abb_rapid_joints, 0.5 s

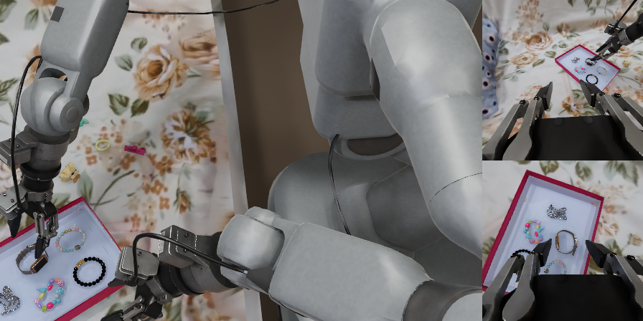R joints 12 79 -84 64 98 -28 12, 590 100 66, 34 34 -88, 71 -70 0, 68. L joints -22 1 97 -130 -83 3 -31, 407 299 219, 71 -11 -70, -15 -99 0, 52. Camera 251 707 1146, -6 -57 -82, -99 10 0
T_ROB_R: MoveAbsJ [12.0,78.8,-84.1,64.4,98.3,-27.5,11.8], vmax, fine, tool0;
T_ROB_R: g_MoveTo 67.9;
T_ROB_L: MoveAbsJ [-22.0,1.4,96.7,-130.1,-83.3,3.0,-31.4], vmax, fine, tool0;
T_ROB_L: g_MoveTo 52.3;

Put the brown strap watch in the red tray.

T_ROB_R: MoveAbsJ [18.5,67.2,-82.5,84.2,101.9,-29.8,19.6], vmax, fine, tool0;
T_ROB_R: g_MoveTo 67.4;
T_ROB_L: g_MoveTo 53.1;
